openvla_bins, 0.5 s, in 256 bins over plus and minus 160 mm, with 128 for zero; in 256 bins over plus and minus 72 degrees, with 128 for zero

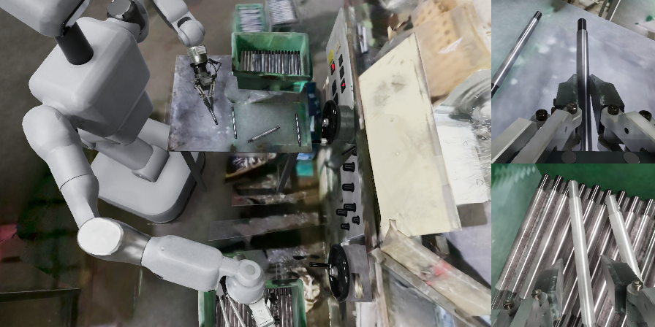R 75 475 919, 26 64 72, -88 46 -10, 37. L -144 -224 1209, 22 92 31, -92 31 -26, 12. Camera 1113, 0 -35 -94

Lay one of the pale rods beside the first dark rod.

129 129 126 128 128 128 104 128 128 128 128 128 128 0
